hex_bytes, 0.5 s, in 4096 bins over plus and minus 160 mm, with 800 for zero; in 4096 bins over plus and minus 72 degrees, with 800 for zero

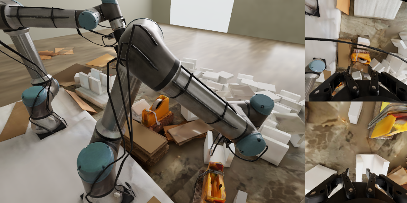R 387 628 591, 3 96 26, -97 -3 24, 62. L -120 335 945, 31 93 -21, 56 0 83, 64. Camera 754, 0 54 84, 100 0 0

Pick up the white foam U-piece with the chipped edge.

8068028F480080080049180080080080080080047D
